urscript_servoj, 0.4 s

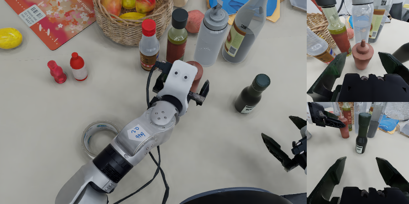R joints -2 -100 55 -22 73 -41 -4, 245 -221 81, 83 35 -43, 39 -92 0, 69. L joints -58 22 -43 7 -51 34 22, 389 -60 84, 76 -51 -40, -56 -83 0, 74. Camera 99 58 668, 37 -4 -93, -12 -99 0
servoj([-0.0366, -1.7428, 0.9563, -0.3830, 1.2815, -0.7112, -0.0741]) # right
rq_move(39) # right
servoj([-1.0079, 0.3765, -0.7496, 0.1167, -0.8936, 0.5847, 0.3803]) # left
rq_move(24) # left

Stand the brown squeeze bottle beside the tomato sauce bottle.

rq_move(37) # right
servoj([-1.0389, 0.3373, -0.7604, 0.2248, -0.8617, 0.5408, 0.3377]) # left
rq_move(21) # left
